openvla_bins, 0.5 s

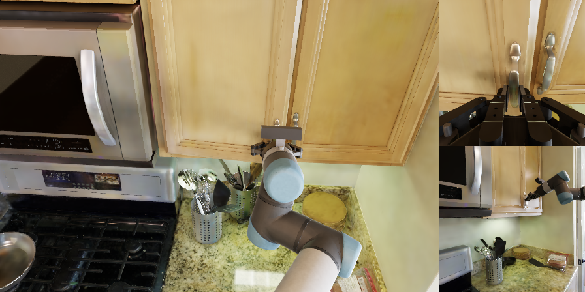R 150 -4 942, 9 -26 96, 100 6 -8, 14. Camera 1166, 0 -80 -60

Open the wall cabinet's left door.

120 141 111 128 131 131 0
